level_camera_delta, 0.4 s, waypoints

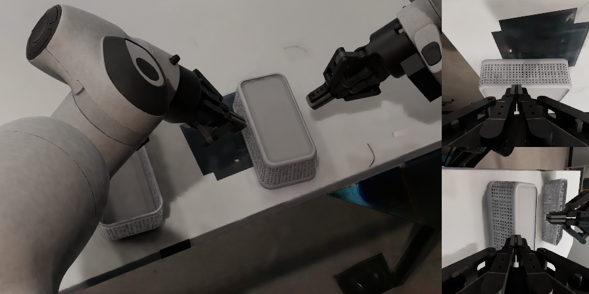R 149 777 597, -78 59 -21, -57 -81 -15, 1. L 18 769 546, 65 74 16, -25 2 97, 1. Camera 859, 0 84 55, 100 0 0

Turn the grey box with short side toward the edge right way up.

R512492498500498501499 L483496507501498502499
